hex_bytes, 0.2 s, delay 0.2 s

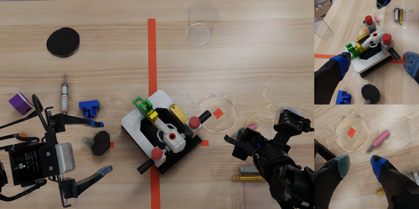R 187 731 165, -14 79 59, 89 36 -28, 30. L -91 625 121, 89 35 28, 19 25 -95, 69. Camera 816, 0 95 30, 100 0 0

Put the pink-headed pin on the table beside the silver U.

84481683B6F176D91AB01800800800800800800425
